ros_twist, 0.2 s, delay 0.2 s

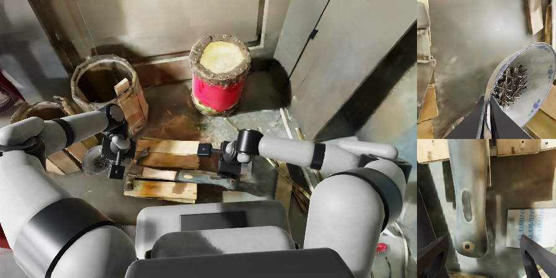R 313 -53 182, 0 22 -98, 98 -20 -5, 72. L 367 330 186, -7 52 -85, 2 85 52, 5. Camera 14 21 990, 45 -3 -89, -7 -100 0

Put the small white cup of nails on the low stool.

right_twist: {linear: {x: -0.029, y: -0.266, z: -0.022}, angular: {x: -0.25, y: 0.03, z: -0.13}}
right_gripper: {position: 0.073}
left_twist: {linear: {x: 0.055, y: -0.177, z: 0.026}, angular: {x: 0.05, y: -0.01, z: -0.14}}
left_gripper: {position: 0.000}
